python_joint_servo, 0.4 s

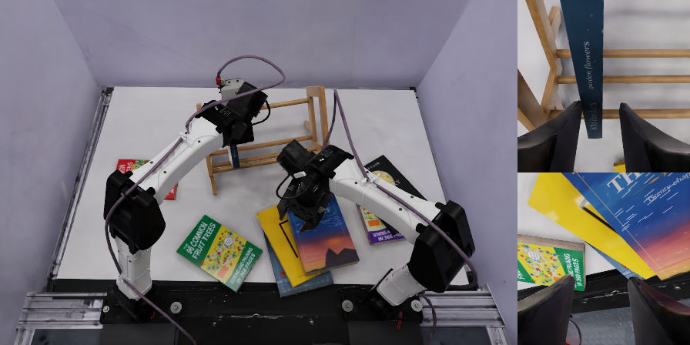R joints 43 90 74 -67 -1 72, 188 -83 132, 9 9 -99, -48 -87 -12, 52. L joints -38 112 108 -53 -29 -39, 410 69 193, 68 11 -73, 18 -98 2, 36. Camera -157 14 953, 51 -1 -86, -1 -100 0
right.servo_j([0.748, 1.568, 1.295, -1.178, -0.010, 1.254])
right.gripper.move(0.052)
left.servo_j([-0.670, 1.960, 1.883, -0.926, -0.513, -0.686])
left.gripper.move(0.036)

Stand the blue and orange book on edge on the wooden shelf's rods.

left.servo_j([-0.686, 1.917, 1.875, -0.965, -0.550, -0.704])
